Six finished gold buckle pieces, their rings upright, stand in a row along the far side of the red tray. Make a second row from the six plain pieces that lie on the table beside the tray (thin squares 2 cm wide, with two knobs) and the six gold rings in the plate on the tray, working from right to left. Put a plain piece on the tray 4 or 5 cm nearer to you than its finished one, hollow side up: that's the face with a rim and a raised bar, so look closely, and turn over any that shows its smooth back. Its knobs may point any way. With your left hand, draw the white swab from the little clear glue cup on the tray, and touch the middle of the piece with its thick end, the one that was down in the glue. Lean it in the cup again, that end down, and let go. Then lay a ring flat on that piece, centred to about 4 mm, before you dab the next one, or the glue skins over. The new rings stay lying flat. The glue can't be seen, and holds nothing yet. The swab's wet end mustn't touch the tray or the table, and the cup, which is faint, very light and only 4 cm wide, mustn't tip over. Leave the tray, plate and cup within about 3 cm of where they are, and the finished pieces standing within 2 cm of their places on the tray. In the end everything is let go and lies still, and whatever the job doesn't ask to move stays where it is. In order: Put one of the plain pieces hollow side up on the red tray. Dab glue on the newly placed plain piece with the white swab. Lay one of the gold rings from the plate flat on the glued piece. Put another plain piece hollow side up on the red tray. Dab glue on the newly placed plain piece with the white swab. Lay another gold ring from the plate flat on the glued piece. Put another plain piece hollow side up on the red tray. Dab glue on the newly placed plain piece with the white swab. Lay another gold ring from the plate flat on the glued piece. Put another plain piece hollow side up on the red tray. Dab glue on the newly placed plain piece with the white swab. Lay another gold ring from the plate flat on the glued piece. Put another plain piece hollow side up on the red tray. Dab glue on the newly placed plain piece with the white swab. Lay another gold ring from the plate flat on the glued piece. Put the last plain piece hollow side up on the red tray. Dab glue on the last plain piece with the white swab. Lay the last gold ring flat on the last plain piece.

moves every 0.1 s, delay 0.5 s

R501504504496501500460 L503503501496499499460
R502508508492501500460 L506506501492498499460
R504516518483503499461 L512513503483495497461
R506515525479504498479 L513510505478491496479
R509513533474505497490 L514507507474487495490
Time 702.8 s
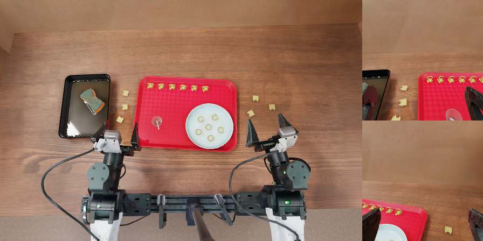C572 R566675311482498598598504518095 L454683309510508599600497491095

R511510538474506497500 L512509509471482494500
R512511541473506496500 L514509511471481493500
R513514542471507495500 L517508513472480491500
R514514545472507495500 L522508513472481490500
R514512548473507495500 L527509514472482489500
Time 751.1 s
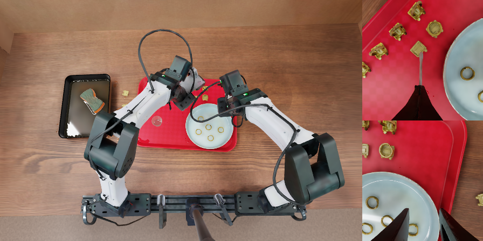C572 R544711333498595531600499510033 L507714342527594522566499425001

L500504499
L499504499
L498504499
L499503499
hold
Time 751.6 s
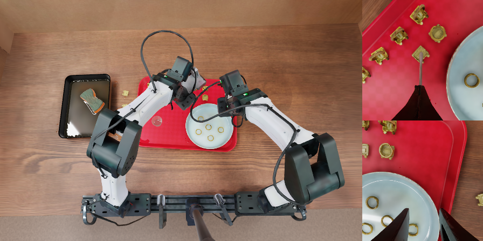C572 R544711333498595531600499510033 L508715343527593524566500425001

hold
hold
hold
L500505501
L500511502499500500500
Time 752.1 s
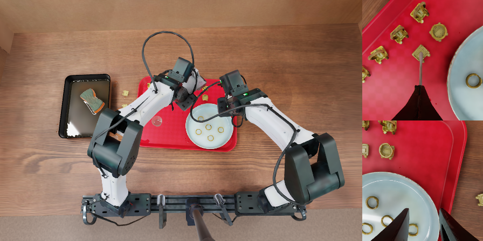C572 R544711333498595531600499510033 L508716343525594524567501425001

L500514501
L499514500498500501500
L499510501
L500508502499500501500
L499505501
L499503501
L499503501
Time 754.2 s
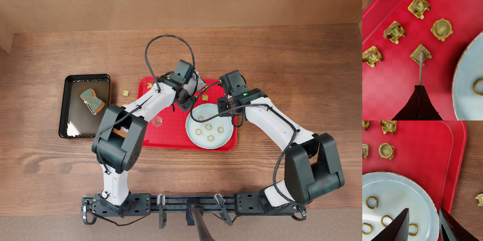C572 R544711333498595531600499510033 L508720343524594522567500425001

R486503495 L448459471501502501500
R470508489500500502500 L446479464500503503500
R454513482499500503500 L444494458498504505500
R447519476497501503500 L453513465500504505500
R448525473496503503500 L461525472502504505500
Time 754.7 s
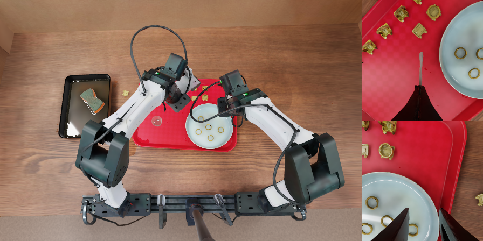C572 R544711333498595531600499509033 L497701335521596517568498427001

R461524479496504502500 L475524482504504504500
R473520483496505501500 L482516487504503503500
R487515489496505499500 L490500496505503501500
R493511493497503499500 L494491500506502500500
R496508496 L497487502506502499500
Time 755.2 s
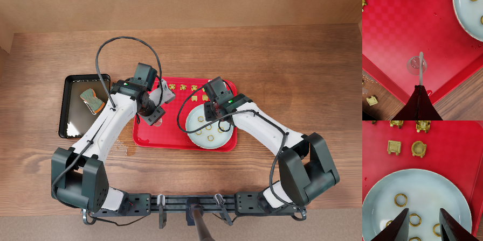C572 R527713329493594534599503513033 L476705320514598511569498427001

R497507497 L498487502506501499500
R497507496 L498488502505501499500
R496507496 L498488501505501499500
R497506497 L498490501504501499500
R498503498 L499494500
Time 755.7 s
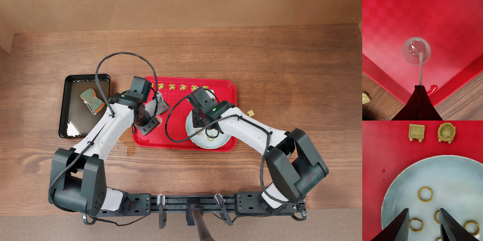C572 R521716325492594532599505509033 L472712317511599510567500426001

hold
hold
hold
hold
hold
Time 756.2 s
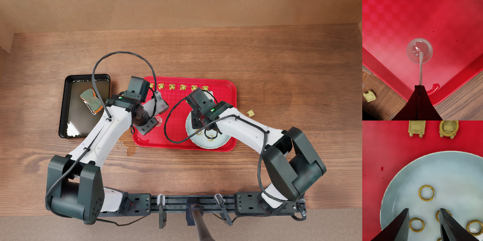C572 R521718324493595531600504509033 L472709317512598514566503425001

R499508503501500499500 L501507502499499500500
R499516506501500497500 L501515503497499500500
R499523508501500496500 L501522504495499501500
R501525508500500495500 L501529503493499501500
R501519508501500497500 L502528502493500501500
R500514507501500497500 L502524502494500501500
R500506506 L501517500495500501500
R500503504 L501511500496500500500
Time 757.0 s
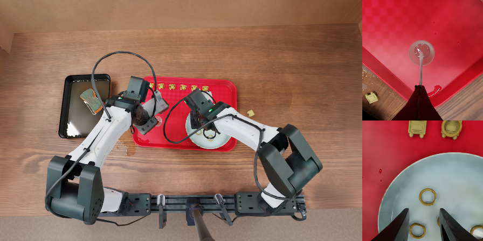C572 R520722325496595531600502509033 L472710318512598514566503425001

R499500503 L501507500
R499500503 L501507500
R499500503 L502507500
R499499503 L502507500
R499500502 L502505501
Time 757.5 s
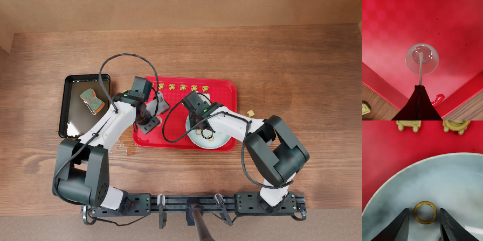C572 R521728327500595531600498508033 L472717319510599510566500425001

L502501502
L502499502
L502498503
L502498503
L501498503
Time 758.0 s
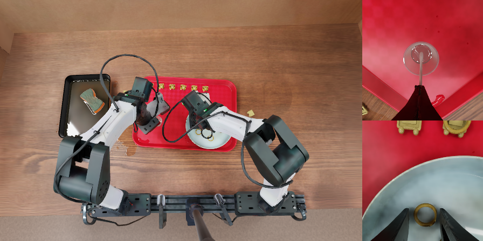C572 R520728327499595531600498508033 L472719319510599507566499425001

L501498503
L501498503
L501498502
L500499502
hold
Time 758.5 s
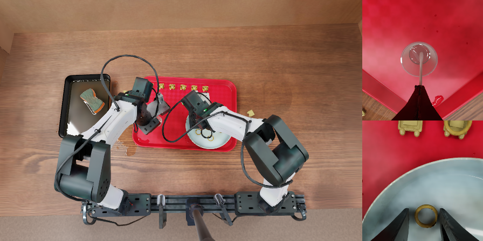C572 R520728328499595531600498508033 L472719318510599506566498425001

hold
hold
hold
R500500500500500500479 L500500500500500500535
R500500500500500500479 L500500500500500500535
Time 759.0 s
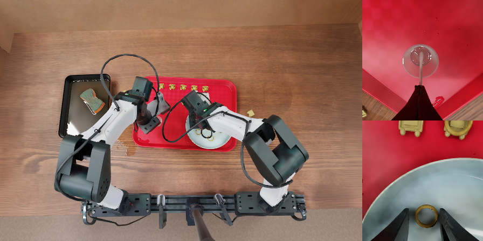C572 R520728328499595532600498509033 L473719319511599507566499425001

R500500499500500500490 L500500500500500500520
R500500500500500500491
R500500500500500500491
R500500499500500500491
R499491502503500502490 L501493502503500499500
R497482504505500504490 L501485504506500499500
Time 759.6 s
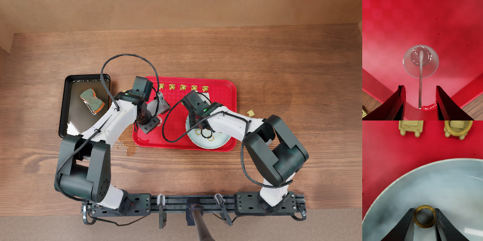C572 R520728328499595532600498509022 L473719319511599507566498425035

R499463502506500504490 L500468501508499497500
R501444501507500504490 L499451498509499495500
R499425511506500502490 L494457493512500491500
R493416523505500500490 L490473491516501487500
R488441543502500501490 L490499486513502491500
R487470556499500502490 L495518480507503497500
R494522548495500501490 L500518484502503500500
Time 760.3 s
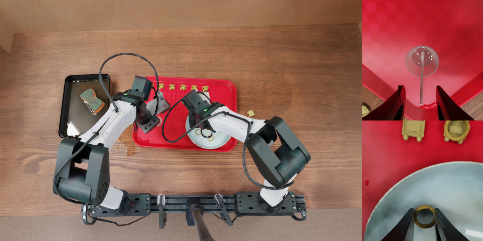C572 R521723327498594533600499508022 L472713319512599511566500425035

R499558530492499501490 L500511486
R499556512493498502490 L500504490
R501542503494499502490 L500503491
R505525496495499501490 L500503491
R507517493495500500490 L500502491
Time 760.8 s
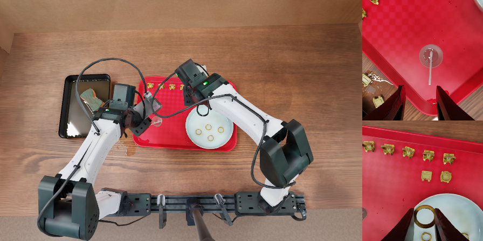C572 R515702345498593536600499508022 L469709318521593529567507426035

R508514491495500500490 L500501493
R508513492495500500490 L499501496
R509513492495501499490 L500501497
R509512492495501499490 L500501498
R507510493496501499490
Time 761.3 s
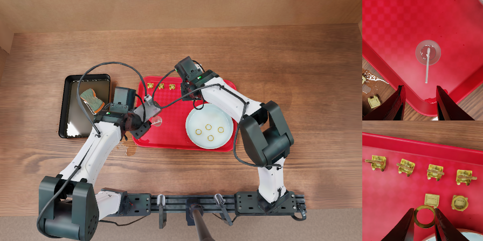C572 R512716350495594534600502510022 L469710317521593529567508426035

R504507495
R502504497
R502502498
R502501499
hold
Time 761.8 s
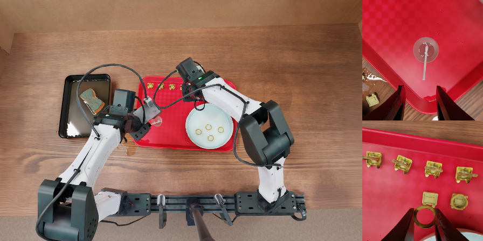C572 R514718349495595532600502509022 L469710316521593529567508426035

hold
hold
R500507502
R500514504500500498490
R501520506
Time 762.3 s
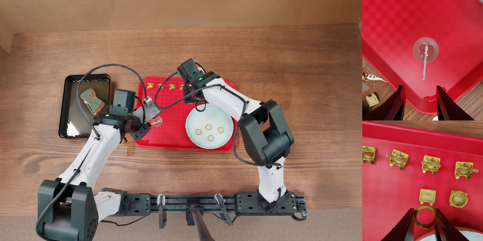C572 R514719348495595530600502509022 L469710316521593529567508426035

R501521507501500497490
R501515508503500497490
R501512507503500497490
R501507506503499497490
R501503504502499498490
R501499504
R500498504
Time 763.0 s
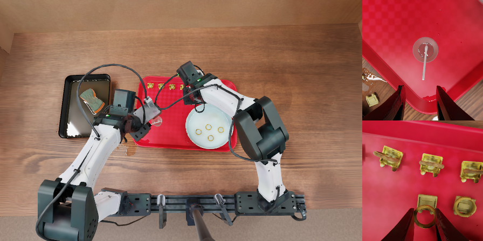C572 R514726349497596529600500509022 L469710316521593529567508426035

R500498504
R500498504
R500498504
R500499503
R500499502
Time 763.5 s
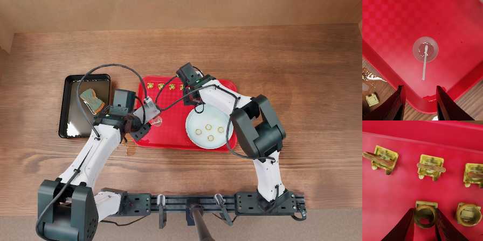C572 R515728350498596529600499509022 L469710316521593529567508426035

hold
hold
hold
R499500500500500500514
R499500500500500500513
R499500500500500500509
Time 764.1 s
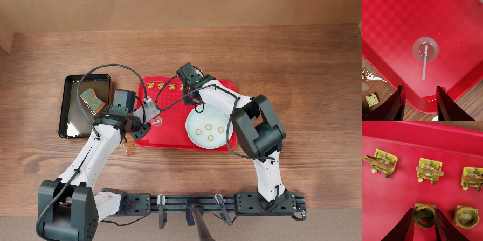C572 R515728351499595530600498510022 L469710316521593529567508426035

hold
hold
hold
R498491502502500501500
R497482504504500502500
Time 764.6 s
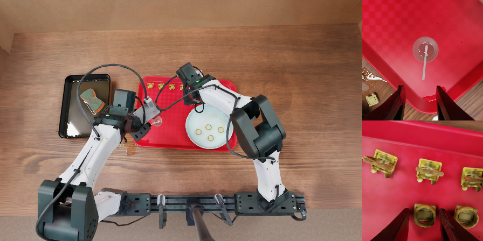C572 R515728351499595530600498510034 L469710316521593529567508426035

R500465502505500503500
R502448500507500504500
R521438493507496503500
R539437488506493502500
R561457480503489500500
R568476476500486500500
R569488471499482501500
R565490471499480502500
R562490471500478503500
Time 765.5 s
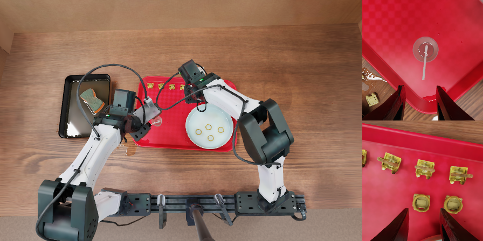C572 R520715349498594534599498511034 L469710316521593529567508426035

R560492472501477503500
R551506475502478501500
R542519477504479500500
R525523482503482499500
R514518485502486499500
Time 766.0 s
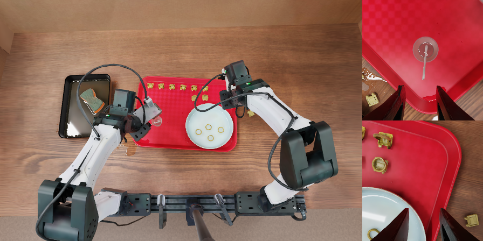C572 R553712339496595530597497523034 L469710316521593529567508426035

R502506493503490501500
R498501495502494502500
R496498496501496503500
R496497497501498503500
R496497497501498503500
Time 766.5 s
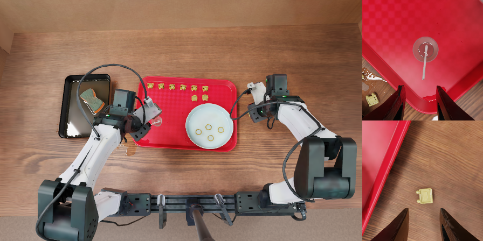C572 R572720332493595530592494539034 L469710316521593529567508426035

R496497497501499503500
R497497498
R498496499
R499495500
R499496501
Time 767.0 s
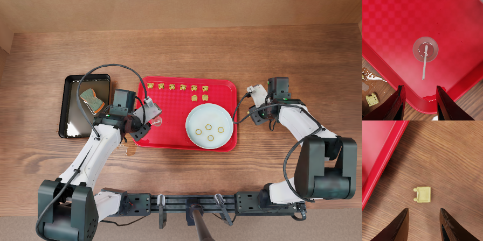C572 R572721332492595530590494544034 L469710316521593529567508426035

hold
hold
hold
R500508503
R499517506499500501500
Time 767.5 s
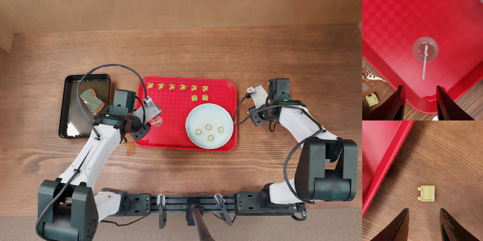C572 R572720331490595531590496544034 L469710316521593529567508426035

R498525505497500502500
R497533502494500502500
R498530500494500502500
R498526500494501502500
R498518498495501502500
R499513498496501501500
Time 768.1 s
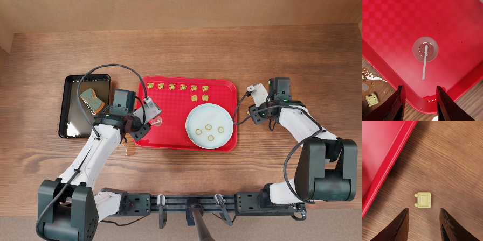C572 R571722334489593534590494544034 L469710316521593529567508426035

R499508499
R500508499
R500508499
R500508499
R500506499
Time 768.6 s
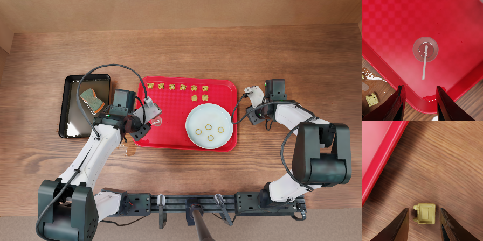C572 R571728335487594531589497545034 L469710316521593529567508426035

R500503501
hold
hold
hold
hold
R500500501500500500477
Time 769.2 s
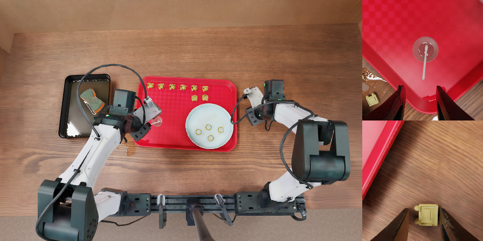C572 R571730334487595529590498545034 L469710316521593529567508426035

R500500501500500500477
R500500500500500500489
R500500499500500500493
R499500499500500500493
R499500499500500500493
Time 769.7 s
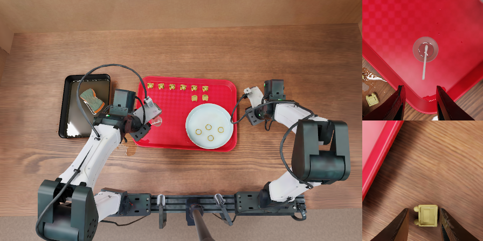C572 R571730334487595529590498544023 L469710316521593529567508426035

R499492502502500500490
R499484506505499500490
R498465504508499500504
R496447502510499501500
R481432508509499503490
R466428515507498505490
R445445524506496504504
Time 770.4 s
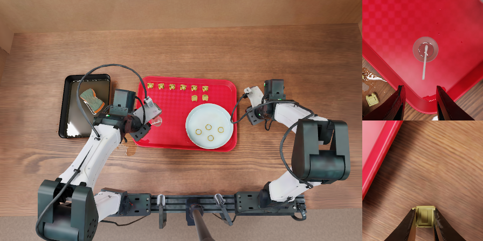C572 R571730334487595529590498544019 L469710316521593529567508426035

R430461526506495503500
R424477523503496501490
R426491520500498499490
R429495519500499498504
R429493521501500498500
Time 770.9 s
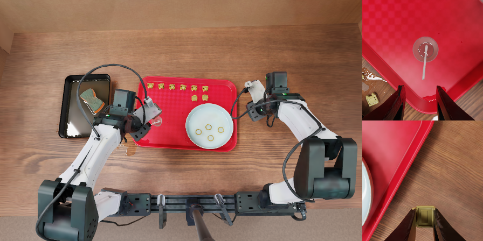C572 R563712336484594531589500546019 L469710316521593529567508426035

R428493522501499498490
R427496523502499498490
R438510519502499498504
R448523516
R469528510502501498490
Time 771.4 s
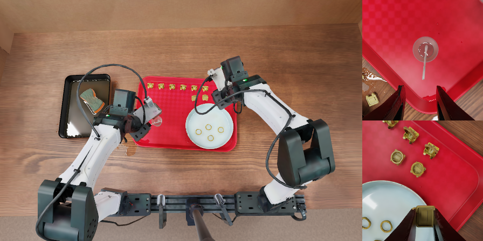C572 R530709344479594528583502555019 L469710316521593529567508426035

R481526508503501499490
R491515506503501499504
R495509504503501499500
R497504500502500498490
R498500499
